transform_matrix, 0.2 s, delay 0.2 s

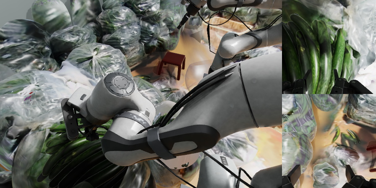R 351 -534 900, 49 0 -87, 0 -100 0, 88. L 501 405 815, 55 -1 -83, 64 -64 43, 47. Camera 166 634 1332, 28 -66 -70, -92 -38 0
right matrix: 0.869 -0.003 0.495 0.351 -0.001 -1.000 -0.005 -0.534 0.495 0.004 -0.869 0.900; gripper: 0.088
left matrix: 0.541 0.636 0.551 0.501 0.766 -0.643 -0.010 0.405 0.348 0.427 -0.835 0.815; gripper: 0.047

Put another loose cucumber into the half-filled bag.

left matrix: 0.548 0.636 0.544 0.522 0.759 -0.651 -0.003 0.409 0.352 0.414 -0.839 0.796
